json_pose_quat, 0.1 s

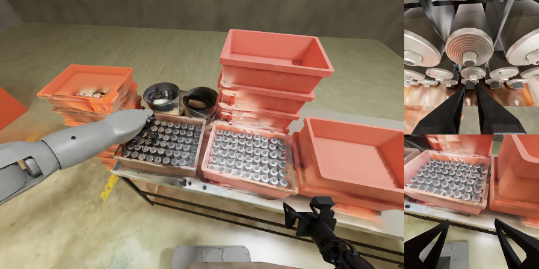R 282 -276 166, 80 -3 -60, -3 -100 1, 89. L 629 413 97, 11 56 -82, -98 19 0, 23. Base. Camera 159 60 743, 60 0 -80, 0 -100 0
{"right": {"position": [0.282, -0.276, 0.166], "rotation": [0.009, 0.893, -0.010, 0.450], "gripper": 0.089}, "left": {"position": [0.629, 0.413, 0.097], "rotation": [0.232, -0.608, 0.735, 0.192], "gripper": 0.023}, "base": [0.000, 0.000, 0.000]}

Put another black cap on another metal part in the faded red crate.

{"right": {"rotation": [0.009, 0.893, -0.011, 0.449]}, "left": {"position": [0.630, 0.413, 0.097], "rotation": [0.232, -0.607, 0.735, 0.191], "gripper": 0.030}, "base": [0.000, 0.000, 0.001]}
